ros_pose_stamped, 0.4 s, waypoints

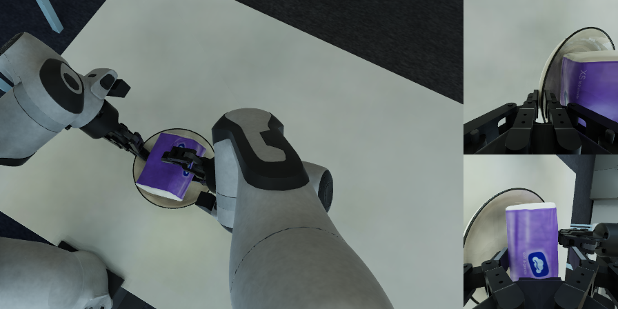R 309 156 156, -10 80 -59, -8 59 81, 74. L 304 264 102, 2 -56 -83, 5 -83 56, 8. Camera 145 -58 924, 29 17 -94, 50 -87 0
right_pose: {position: {x: 0.3086, y: 0.1557, z: 0.1555}, orientation: {x: 0.056, y: -0.890, z: -0.452, w: 0.026}}
right_gripper: {position: 0.0743}
left_pose: {position: {x: 0.3043, y: 0.2635, z: 0.1021}, orientation: {x: 0.956, y: 0.028, z: 0.004, w: 0.291}}
left_gripper: {position: 0.0081}

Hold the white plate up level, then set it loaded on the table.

right_pose: {position: {x: 0.3155, y: 0.1397, z: 0.1510}, orientation: {x: 0.053, y: -0.904, z: -0.423, w: 0.027}}
right_gripper: {position: 0.0740}
left_pose: {position: {x: 0.3039, y: 0.2633, z: 0.1017}, orientation: {x: 0.956, y: 0.027, z: 0.002, w: 0.291}}
left_gripper: {position: 0.0000}
